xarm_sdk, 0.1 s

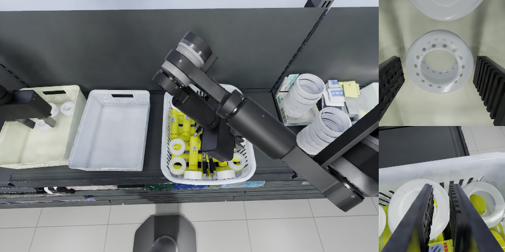R 431 -327 88, -11 -63 -77, -98 18 0, 13. L 537 293 28, -1 1 -100, 7 -100 -1, 58. Camera 256 -177 554, 45 -3 -89, -3 -100 2
right.set_servo_cartesian([431.1, -327.2, 87.9, 179.9, -40.0, -100.0])
right.set_gripper_position(136)
left.set_servo_cartesian([537.3, 292.5, 28.3, -179.2, 0.3, 4.1])
left.set_gripper_position(612)

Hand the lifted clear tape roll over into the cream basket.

right.set_servo_cartesian([431.8, -324.9, 119.5, 180.2, -39.0, -100.2])
right.set_gripper_position(0)
left.set_servo_cartesian([538.2, 291.6, 62.7, -179.6, 0.0, 4.6])
left.set_gripper_position(593)
